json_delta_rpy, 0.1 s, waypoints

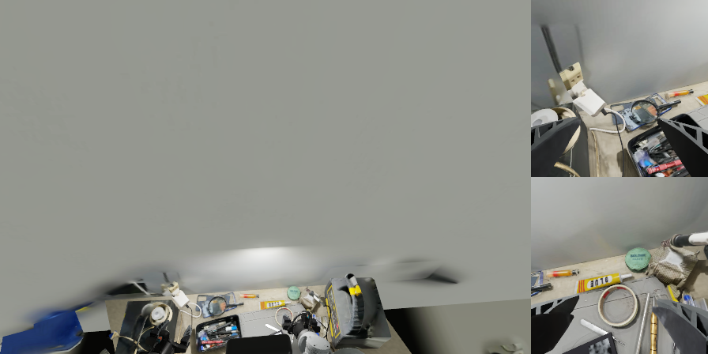R 281 -151 160, 69 12 -71, -9 -97 -25, 79. L 263 313 238, 80 -20 -57, -27 -96 -4, 79. Camera -41 -8 1387, 68 -4 -73, -7 -100 0

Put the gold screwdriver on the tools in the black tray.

{"right": {"position": {"x": -8.0, "y": 11.4, "z": -55.9}, "rotation": {"roll": -0.8, "pitch": 12.2, "yaw": -2.4}}}
